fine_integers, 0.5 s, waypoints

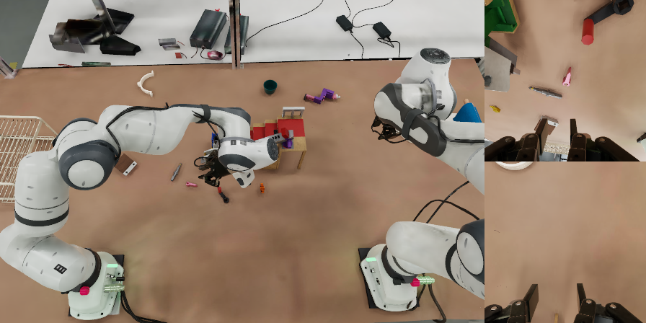R 403 -484 286, 0 0 -100, -99 -12 1, 48. L 328 138 138, 11 69 -72, -99 3 -12, 29. Camera -157 -10 1206, 44 0 -90, -2 -100 -1
40269,-48356,28602,23494,-20758,-9,4820,32841,13790,13763,-17481,17203,5804,2939

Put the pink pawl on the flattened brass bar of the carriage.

40292,-48343,28613,23494,-20758,-13,4756,32188,13345,7657,-14923,18369,6626,2940
